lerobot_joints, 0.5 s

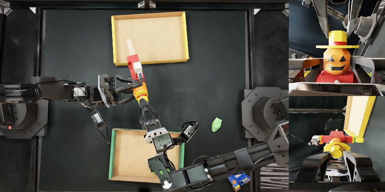R joints 24 22 1 -72 89 -155, 24 6 231, 90 29 -33, -33 -7 -94, 28. L joints 13 3 54 14 -59 64, 71 18 215, 3 -100 5, -34 -6 -94, 42. Camera 1 3 847, 7 0 -100, 1 -100 0
{"right_j1.pos": 23.6, "right_j2.pos": 21.6, "right_j3.pos": 0.9, "right_j4.pos": -71.5, "right_j5.pos": 89.1, "right_j6.pos": -155.4, "right_grip.pos": 42, "left_j1.pos": 12.7, "left_j2.pos": 2.6, "left_j3.pos": 54.3, "left_j4.pos": 14.1, "left_j5.pos": -58.7, "left_j6.pos": 64.1, "left_grip.pos": 62}

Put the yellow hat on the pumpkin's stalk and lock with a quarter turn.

{"right_j1.pos": 24.2, "right_j2.pos": 22.0, "right_j3.pos": -0.1, "right_j4.pos": -70.9, "right_j5.pos": 91.1, "right_j6.pos": -156.4, "right_grip.pos": 26, "left_j1.pos": 13.1, "left_j2.pos": 2.5, "left_j3.pos": 54.1, "left_j4.pos": 15.1, "left_j5.pos": -58.4, "left_j6.pos": 63.5, "left_grip.pos": 45}
